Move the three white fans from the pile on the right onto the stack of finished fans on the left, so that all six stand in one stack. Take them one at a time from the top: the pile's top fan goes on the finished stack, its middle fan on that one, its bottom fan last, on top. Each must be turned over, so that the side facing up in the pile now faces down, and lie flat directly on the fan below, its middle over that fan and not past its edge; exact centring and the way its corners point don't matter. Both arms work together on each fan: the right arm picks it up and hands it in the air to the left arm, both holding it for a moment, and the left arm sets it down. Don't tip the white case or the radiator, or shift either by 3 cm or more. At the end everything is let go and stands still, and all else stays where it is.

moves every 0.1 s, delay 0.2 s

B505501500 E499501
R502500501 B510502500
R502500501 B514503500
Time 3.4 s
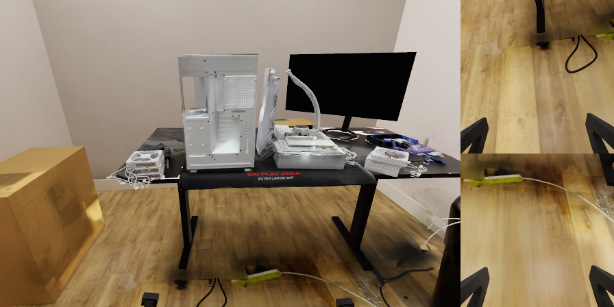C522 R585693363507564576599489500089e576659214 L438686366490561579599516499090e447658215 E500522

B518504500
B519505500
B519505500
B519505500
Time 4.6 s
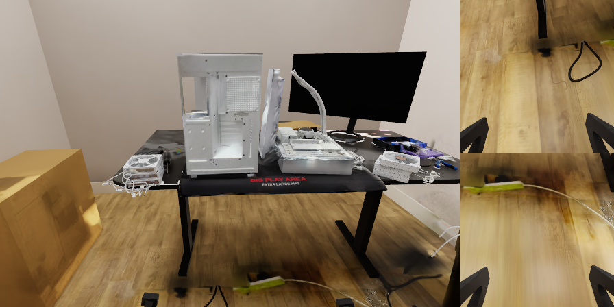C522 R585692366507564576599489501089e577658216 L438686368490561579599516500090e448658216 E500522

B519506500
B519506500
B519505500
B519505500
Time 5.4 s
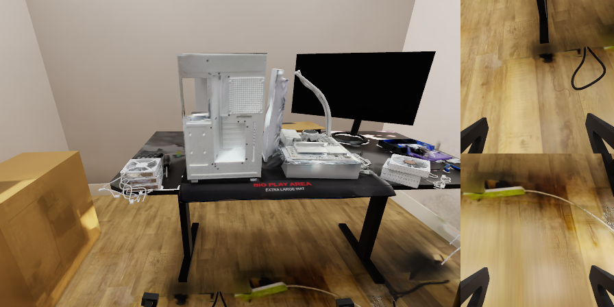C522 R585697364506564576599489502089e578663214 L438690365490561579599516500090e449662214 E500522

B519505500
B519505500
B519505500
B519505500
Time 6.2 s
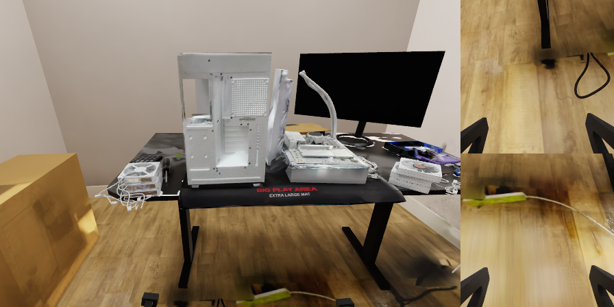C522 R584697364506564576599489501089e577662214 L437690365490561579599516500090e448662214 E500522

B519505500
B519505500
B519505500
B519506500
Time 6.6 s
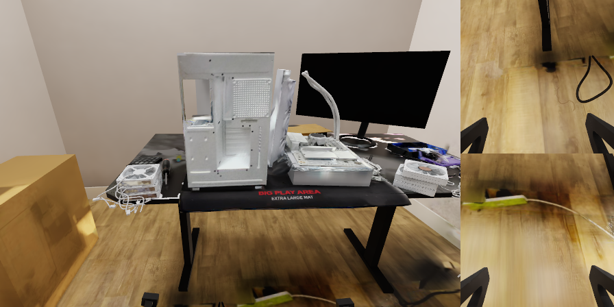C522 R585695364506564576599489501089e578661214 L438689366490561579599516500090e449660214 E500522

B519506500
B519506500
B519505500
B519505500
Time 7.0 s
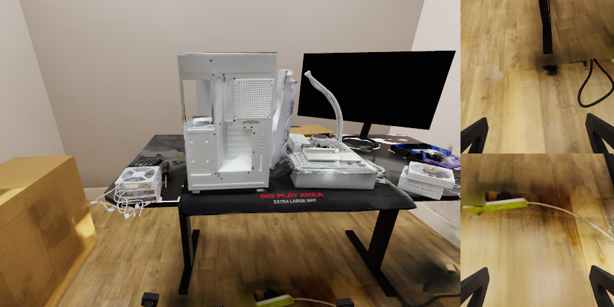C522 R584692363506564576599489501089e577658213 L437686365490561579599516500090e448658214 E500522

B519505500
B519506500
B514505500
B509504500
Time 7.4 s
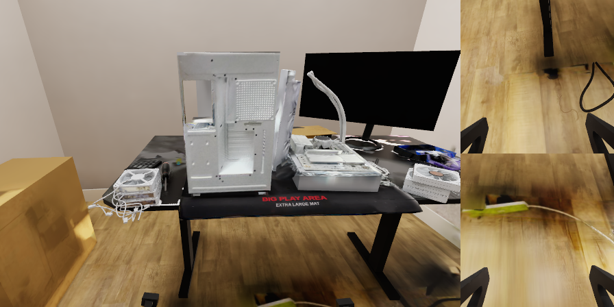C522 R583694366506564576599489502089e576659215 L436687367490561579599516500090e447659215 E500522

B505502500
hold
hold
hold
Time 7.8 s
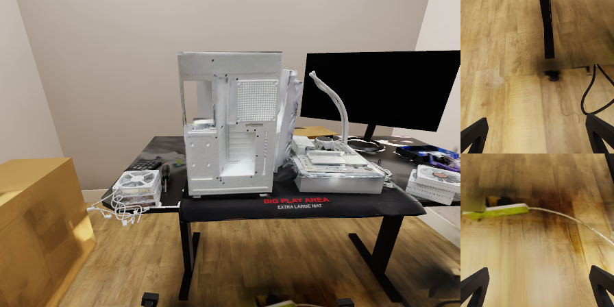C522 R588696364506564576599489502089e581662214 L441689365489561579599516501090e452661214 E500522

hold
R503491498501503504460
R505482496502507508460
R510468494503510511460
R507461492503511513460
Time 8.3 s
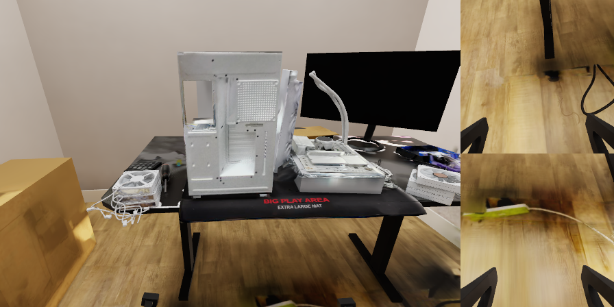C522 R590694364506564577600492499064e580662214 L441689365489561579599516501090e452661214 E500522

R512453491504511513462
R517447492504512513478e480500504
R521445493504512513500e485499510
R525444495504511513500
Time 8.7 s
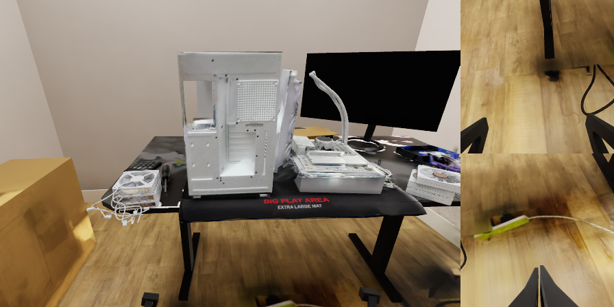C522 R595678361508562578598510483001e571662214 L441689365489561579599516501090e452661214 E500522

R529442498505512513500
R529441499505510512500
R539437499504512512500e548497517
R541433500505513513500e537496526
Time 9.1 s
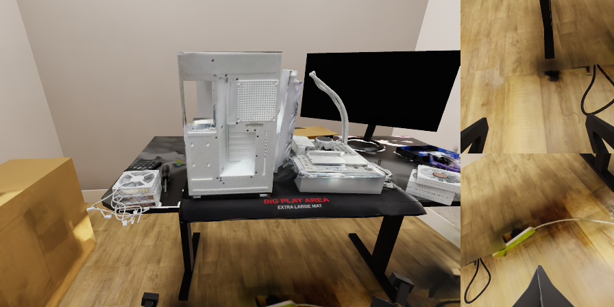C522 R603659359508560579590529468000e573662217 L441689365489561579599516501090e452661214 E500522

R540432503505513514500e526495535
R540433505506513515500e514494543
R538436508506512514500
R535442510506512512500
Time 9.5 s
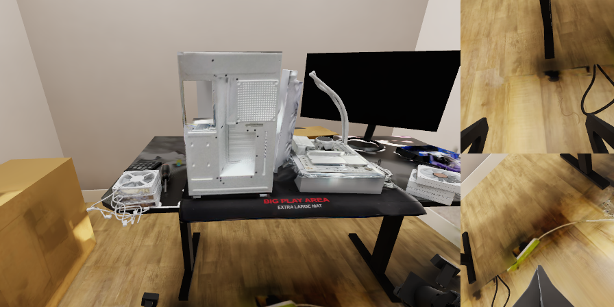C522 R621635358512559579575547453000e583660228 L441689365489561579599516501090e452661214 E500522

R531447513509511512500
R512466510502505509500 L500498500
R515467510503506508500 L501495500
R513475504499504507500 L502497500
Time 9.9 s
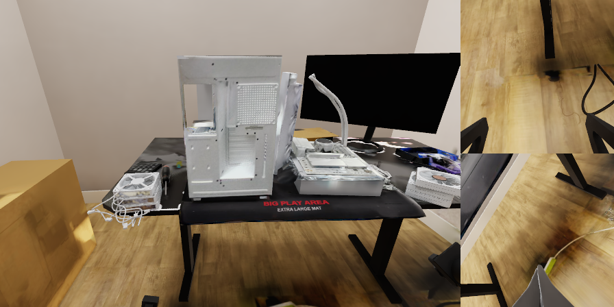C522 R634615365516554583559562448000e578652247 L440689368489561578599516501090e452656217 E500522

R524467508503508508500
R509472510500503507500 L500503499
R521467512502507509500e484452533 L499505499e504466503
R513473509498504508500e489453519 L500505499e504461504
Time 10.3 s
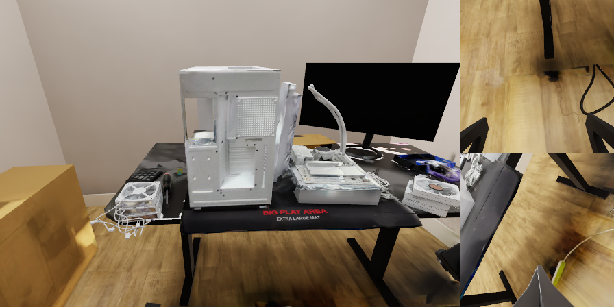C521 R639610368519552583549568446000e570644257 L437691369490561579599516500090e450651218 E500522

R522467513501507510500e486443533 Le504459506
R511472512499503508500e492449520 L501498502e504459507
R524465515500506511500e490439536 Le504459508
R528458525501508513500e488425553 Le504459509
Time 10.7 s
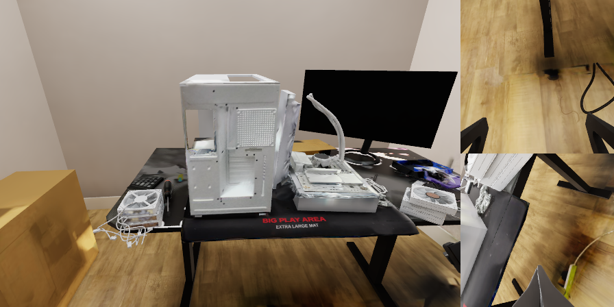C522 R647614364521553582537573443000e565642261 L437704363490561579599516500090e449654213 E500522

R538455532502511516500e487410568 L500504498e504459509
R532456538503510516500e492414569 L501504498e503469507
R529463542504509515500e497423564 L500503499e502479506
R529471544504510515500e503434558 L500502500
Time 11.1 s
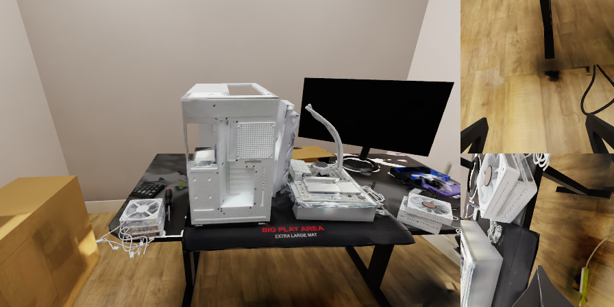C522 R658618372523555581522578441000e564638277 L438719363490561578599516500090e452660215 E500522

R522480536503508512500e506452544 L500505500
R518483536503508511500e510463533 L500507500
R514486532503507509500e512474522 L499507499
R510490525502505506500 L500504499
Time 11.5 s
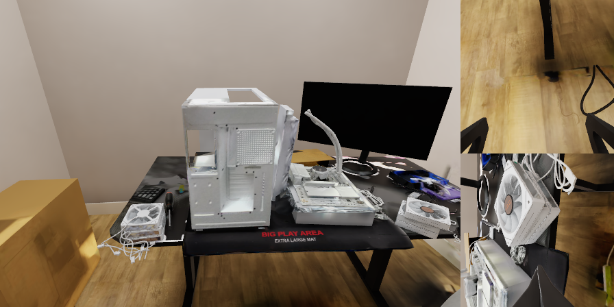C522 R668615384523556580506581442000e568625293 L442721365490561579599516501090e456659218 E500522

R510493517502504505500
R507496511501503504500
R505499509501503503500
R503498509501503503500e505496502
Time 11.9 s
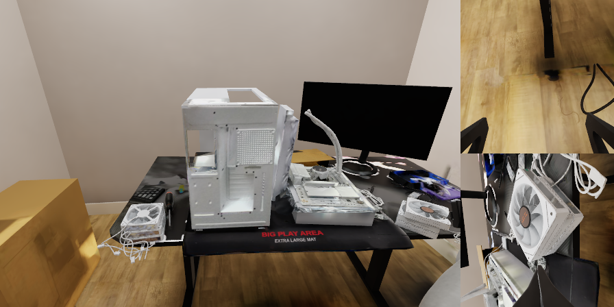C522 R672613394523556580494583444000e571618299 L442722365490561578599516501090e456659218 E500522

R502498509501503503500
R503499507501503503500
R503498507501503503500
R502498508501502503500
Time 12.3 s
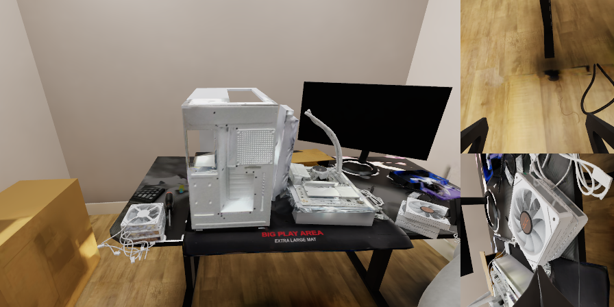C522 R673613397524556579489583445000e572616300 L442722365490561578599516501090e456659218 E500522

R503498507501502502500
R503498504
R502498501
R501498500
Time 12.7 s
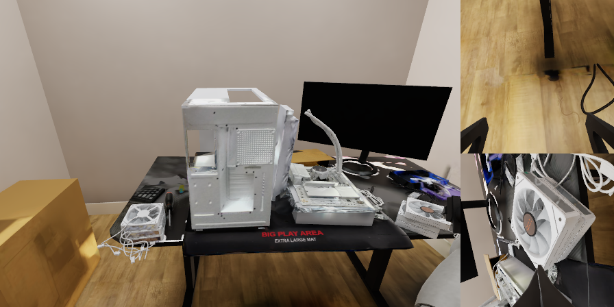C522 R673613400524556579484583447000e573615301 L442722365490561578599516501090e456659218 E500522

R501498500
R502498500
R501498500
R501498500
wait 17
R505500514498500501500
R509501528497500501500
R508497522
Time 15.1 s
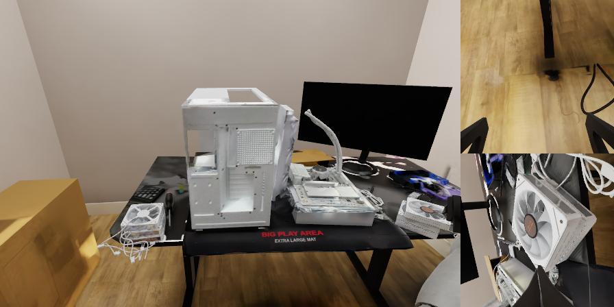C522 R674614401524557578483582446000e574613302 L442722365490561578599516501090e457659218 E500522

R509495521498500500500
R512500526497500501500e517473514
R510506530496499502500e519469515
R508500529497500502500
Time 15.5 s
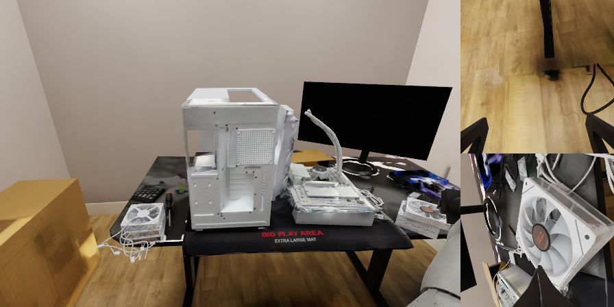C522 R678615410524560576483580443000e580608305 L442722365490561578599516501090e457659218 E500522

R507502525497500501500
R509506520496500501500
R507508514496500501500e515478507
R505508510496499501500e511480506
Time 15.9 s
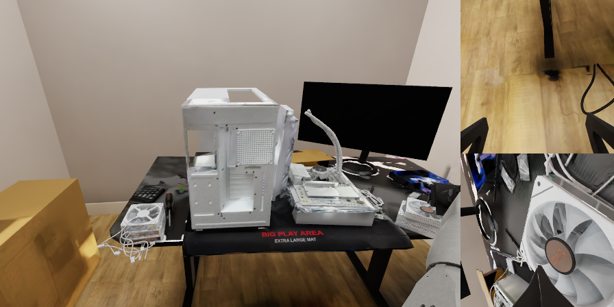C522 R681618422523564573481576439000e589598310 L442722365490561578599516501090e457659218 E500522

R500508506
R498508505
R499515500
R499519498
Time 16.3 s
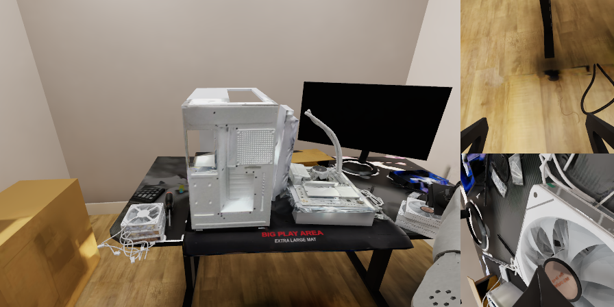C522 R683621425522567571480574436000e593593311 L442722365490561578599516501090e457659218 E500522

R495516493e488505500
R492510488e481504501
R488510483
R484507485
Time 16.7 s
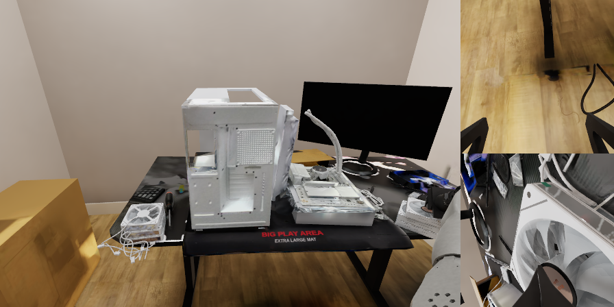C522 R684624424523565573480576438000e592595311 L442722365490561578599516501090e457659218 E500522

R484507487
R486508487
R490501491e483497503
R493495495e487490505
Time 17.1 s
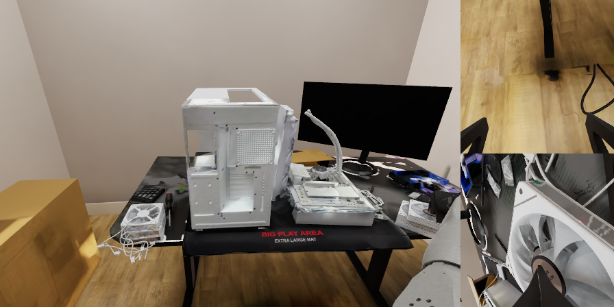C522 R680624418523565572480576438000e584597311 L442722365490561578599516501090e457659218 E500522

R493487497500500500514
R495479498504499499507
R495481487509499497510
R495484475513500495500
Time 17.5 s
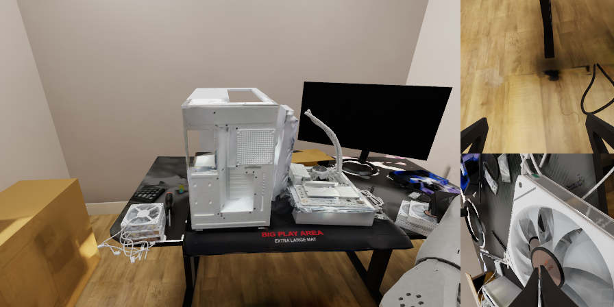C522 R678621416523565572480576438008e578597311 L442722365490561578599516501090e457659218 E500522

R495494465514500495516e468528486
R491504462513499496513e471534481
R492506475508499497507
R492507475509500496516
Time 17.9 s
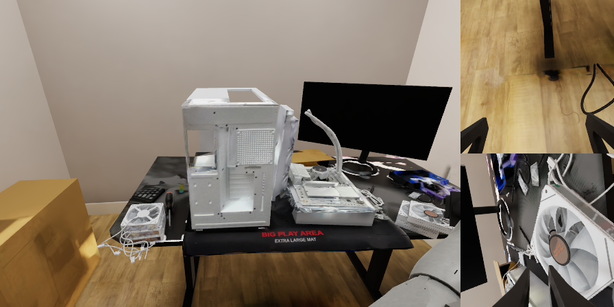C522 R679613406527548583485588454019e571603308 L442722365490561578599516501090e456659218 E500522

R492502472514499495515
R495500476510500497508e495537472
R495518483508500497514e503545464
R496524487513499494513
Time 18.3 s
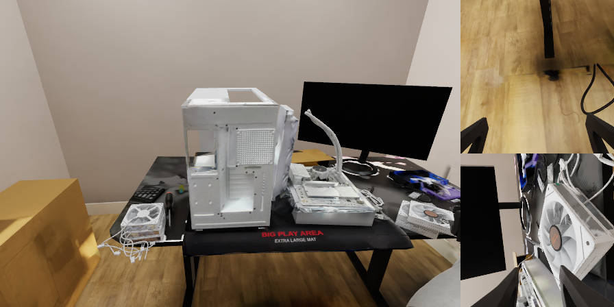C522 R676613395529530591490595472036e565617299 L442722365490561578599516501090e456659218 E500522

R499527486514500495511
R499532489508501497506e510538460
R498521495507500497500e515533463
R498512499507499496500e516525469
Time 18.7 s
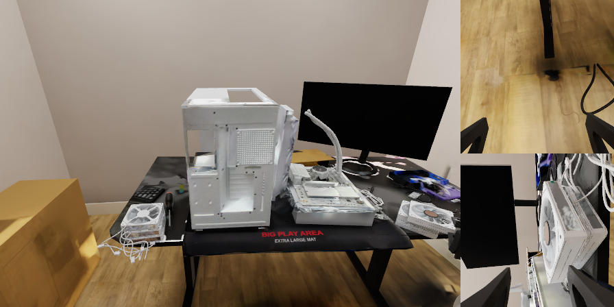C522 R675622391530512595495599489053e566631287 L442722365490561578599516501090e456659218 E500522

R505515496503500498500
R505514498
R501507503502500500500
R499504504e513510485
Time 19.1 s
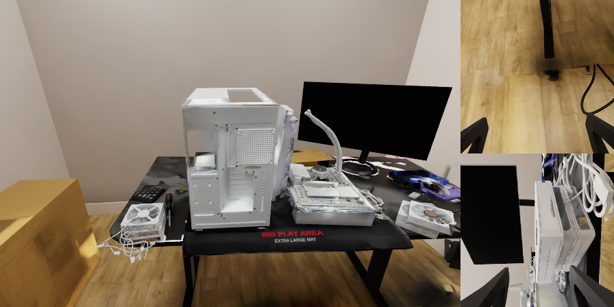C522 R675626391530504595499600496053e571639278 L442722365490561578599516501090e457659218 E500522

R499506504502500499500e515511482
R502509499
R507511495
R500504499
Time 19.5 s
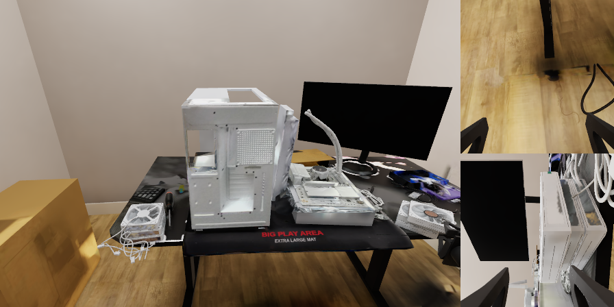C522 R673625394529499596500600501053e574641275 L442722365490561578599516501090e457659218 E500522

R497500501
R498499501
R498499501
R498499501
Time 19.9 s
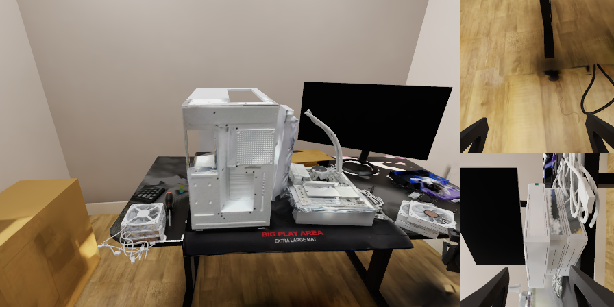C522 R675628393530500595500600500053e575641274 L442722365490561578599516501090e457659218 E500522

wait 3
R502499506 L500492499500500500471
R505499512 L500485498500500500471
R509498517500500500495 L500476496500503499485
R511494518501500499495e520493507 L499470495501506499500
R510494514501500499488e518495504 L496467492500508499500
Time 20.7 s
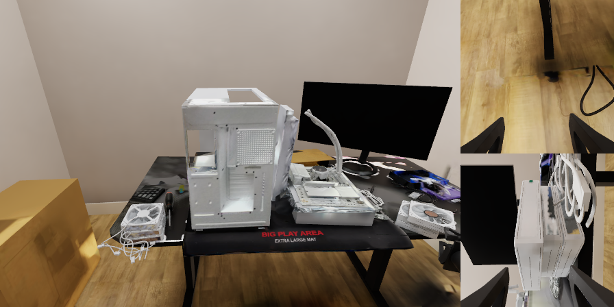C522 R675629396529501596499600499052e576641275 L443718365490561579599516500059e456659217 E500522

R509496509500500500491 L494465491500509499500
R508498504 L494474494500506499500
R503498502501501500461 L495473495500506499500
R502498500501501500461 L500469494500508498500
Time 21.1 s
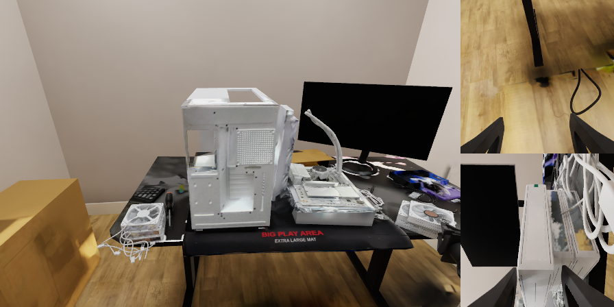C522 R679628402529501596501600499039e582639277 L443704364502559580598514488060e448658212 E500522

R501500499500500500476 L500475494501507499500
R501499500500500500476e505501496 L496473495501506500500
R500498500500500500476e505502495 L499469494500508498500
R500497500 L499475494499507499500
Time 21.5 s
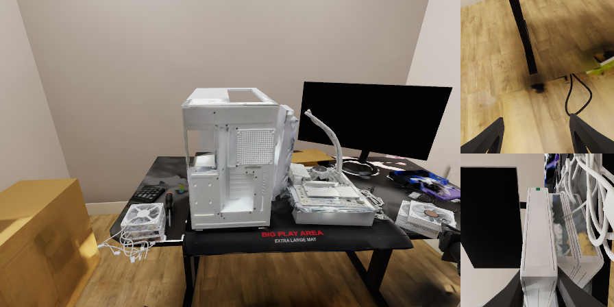C522 R679627402530500595500600500025e583639277 L444694362511559580597511479060e441657210 E500522

R503491500 L496472496500506500500
R504485503 L500468495500508498500
R503486503 L500473496501507498500
R503476507 L497469497501507500500
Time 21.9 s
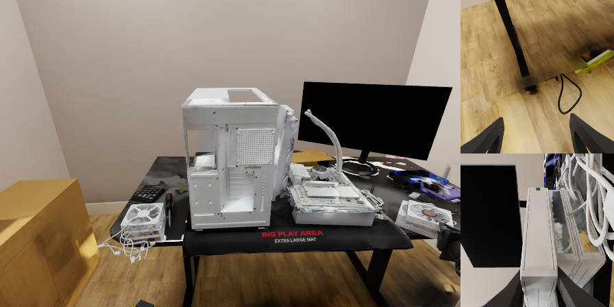C522 R678627403529501596500600499025e583638278 L446683360522559578594508467060e433654208 E500522

R503464509 L501464495500509499500
R500448509505496496490 L503458495500511498500
R497435506509492491490 L503455496501510498500
R490440493511490488490 L503456497501510498500
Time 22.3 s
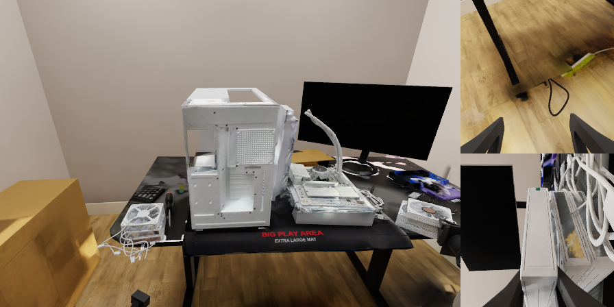C522 R678622405528504596500600496025e584637280 L447672358532557576590506458060e426652209 E500522

R483449483511489487490 L505456497502511498500
R476465478511489488490 L505460498501510499500
R473483478508489489490e515519467 L504464498501508499500
R477489481506492492490e517517467 L504471499501506499500
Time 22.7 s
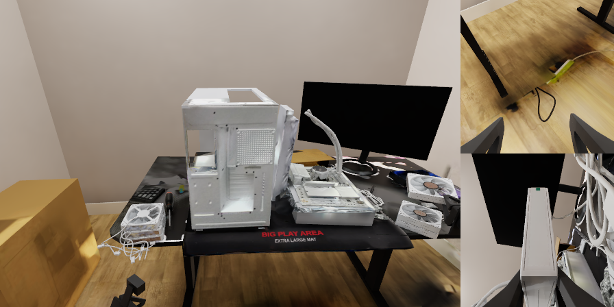C522 R672600403513486598515598512025e589637278 L450656356545555570583503444060e417648211 E500522

R477491480505491491490 L506472498501507499500e480486510
R478487476508491490490 L508470497500508499500e478484512
R477483479508492491490 L506471498500507500500
R473488481507492491490e523510465 L507470500501506499500
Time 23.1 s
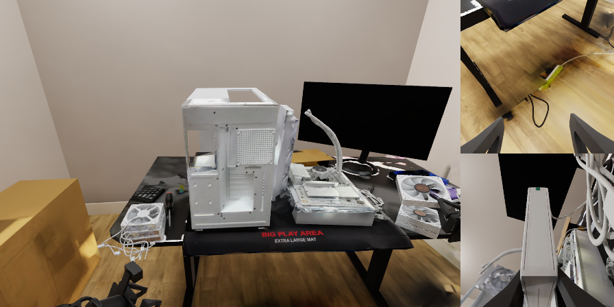C522 R661599396497478597524594522025e594644266 L453645355553553566577502436060e410644215 E500522

R469491480508490491490e529510460 L511469499501508498500
R474492479507491491490 L510472498501507499500e484486513
R483496478506493491490 L510472499501507499500e483484514
R474493479507491490490e526501469 L512471498500508499500
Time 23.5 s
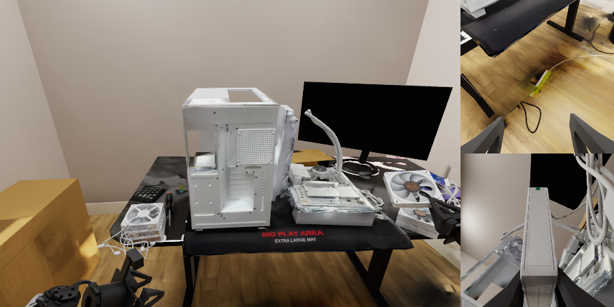C522 R648595388479469593532587536025e602648253 L458633355562550560569501428060e404640221 E500522

R470489482507490491490e529499470 L511473499500507499500
R474492482507492491490 L513472500501506499500
R476493481508492491490 L516473499501507499500
R474493483507492492490e523495478 L516476498500507498500e488485517
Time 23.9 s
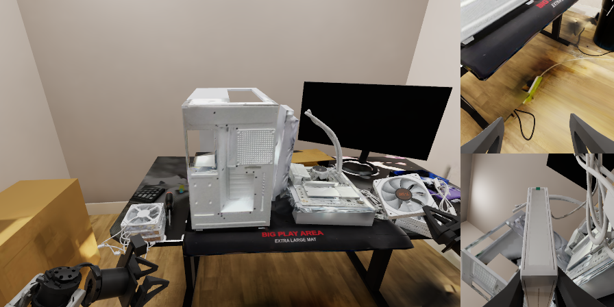C522 R637595381464465587538579548025e610649242 L462623354568549554562500422060e399635227 E500522

R470494484507491492490e525493479 L516475500501507498500e487483518
R471493482508491490490 L516475500501508500500
R476493484507492491490 L515475501501507500500
R473493485507492492490 L518476501501507498500
